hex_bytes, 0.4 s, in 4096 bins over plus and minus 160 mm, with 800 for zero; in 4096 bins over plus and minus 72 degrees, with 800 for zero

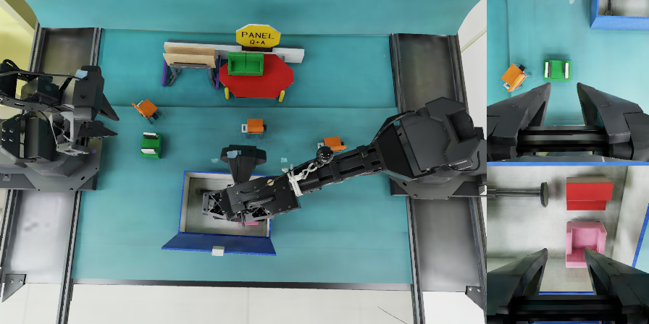R -8 783 67, -1 100 1, 100 1 -6, 38. L -262 640 223, 48 88 -2, -2 -1 -100, 27. Camera 869, 0 97 22, 100 0 0

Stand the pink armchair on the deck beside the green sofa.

7E680D8D37EE8097FD71280080080080080080098E
